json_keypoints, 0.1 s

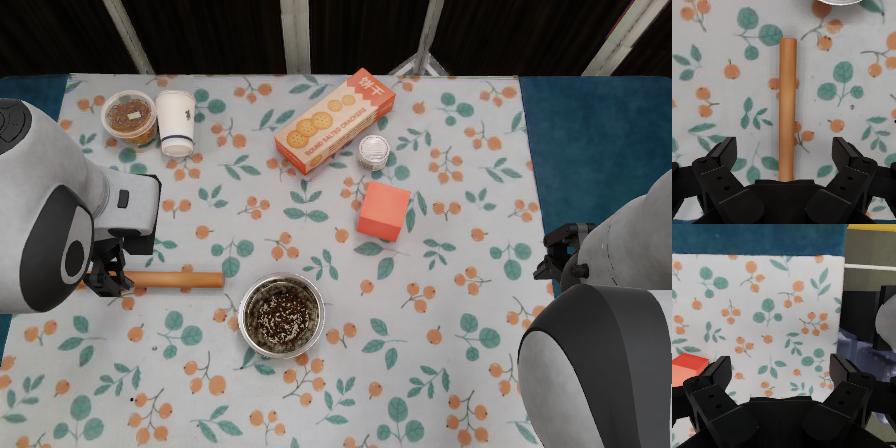R 327 -254 309, -2 -1 -100, -100 -2 2, 85. L 452 258 146, 0 1 -100, -100 0 0, 85. Camera 229 -17 831, 36 -2 -93, -1 -100 2
{"right": {"points": [329.8, -252.8, 429.0, 379.6, -253.4, 307.8, 274.7, -255.4, 310.2]}, "left": {"points": [452.0, 257.1, 266.2, 399.5, 257.9, 146.2, 504.3, 257.5, 146.2]}}

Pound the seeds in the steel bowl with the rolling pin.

{"done": true}
